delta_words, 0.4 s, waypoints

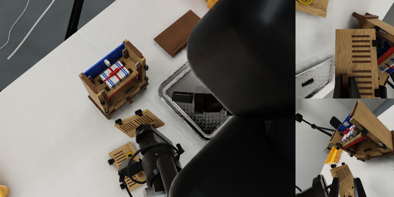R 79 692 257, -97 21 10, 23 80 55, 20. L 1 744 172, -31 70 65, -68 -64 36, 8. Camera 884, 0 94 34, 100 0 0

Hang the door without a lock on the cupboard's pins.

R right 0 open 1 L left 20 up 33 away 26 tipaway 15 ccw 24 tipright 24 close 8
